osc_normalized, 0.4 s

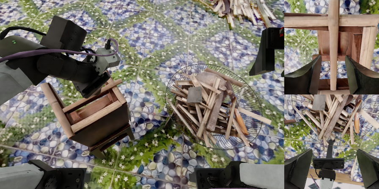R 275 -357 664, 43 0 -90, -3 -100 -2, 87. L 289 161 551, 36 -35 -87, -83 -54 -13, 45. Camera 23 4 986, 47 -1 -88, 0 -100 2

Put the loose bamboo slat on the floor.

[0.000, 0.000, 0.000, 0.000, 0.000, 0.000, -1.00, 0.009, 0.002, -0.122, 0.035, 0.052, -0.001, 0.00]
